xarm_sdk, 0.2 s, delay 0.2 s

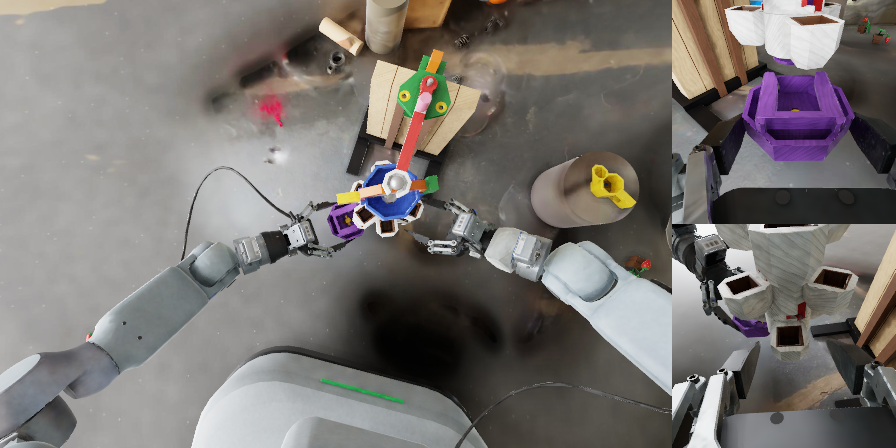R 383 -32 177, 17 85 -49, 98 -19 0, 65. L 348 105 104, 52 -78 -34, -83 -55 0, 84. Camera 289 69 967, 5 7 -100, 23 -97 -5
right.set_servo_cartesian([383.4, -31.8, 177.3, 179.7, -60.5, 79.2])
right.set_gripper_position(546)
left.set_servo_cartesian([347.9, 104.8, 104.1, 179.4, -70.3, -55.7])
left.set_gripper_position(703)

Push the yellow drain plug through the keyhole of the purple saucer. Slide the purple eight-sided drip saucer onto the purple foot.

right.set_servo_cartesian([384.0, -19.1, 165.5, 180.1, -60.2, 78.9])
right.set_gripper_position(556)
left.set_gripper_position(359)
